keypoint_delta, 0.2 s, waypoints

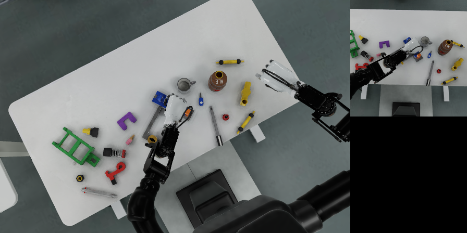R 323 1141 253, -34 93 -15, -73 -17 66, 24, tips -67 134 179, -67 174 195, -65 125 143, -84 131 131, -103 137 120. L 9 1352 190, 9 98 19, 46 -21 86, 15, tips 39 117 194, 42 167 209, 45 124 155, 66 127 146, 87 134 139. Camera 1395, 0 99 11, 100 0 0

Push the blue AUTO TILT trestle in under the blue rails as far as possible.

R500500500503501497496500503t500501500i500499500 L509500490499503482510496510
